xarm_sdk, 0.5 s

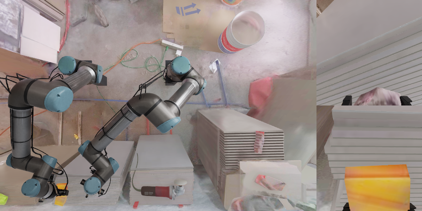R 781 -381 33, 50 4 -86, 0 100 4, 62. L 746 -193 33, 41 -28 -87, 50 87 -5, 59. Camera 245 186 1183, 0 2 -100, 1 100 2
right.set_servo_cartesian([781.0, -381.5, 33.2, 177.3, 30.3, 178.6])
right.set_gripper_position(599)
left.set_servo_cartesian([745.8, -192.7, 32.9, -176.9, 29.4, 151.7])
left.set_gripper_position(572)

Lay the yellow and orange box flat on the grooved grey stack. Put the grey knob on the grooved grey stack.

right.set_servo_cartesian([781.2, -381.5, 29.5, 177.3, 30.2, 178.6])
right.set_gripper_position(600)
left.set_servo_cartesian([745.6, -192.5, 27.9, -177.1, 29.3, 151.6])
left.set_gripper_position(181)
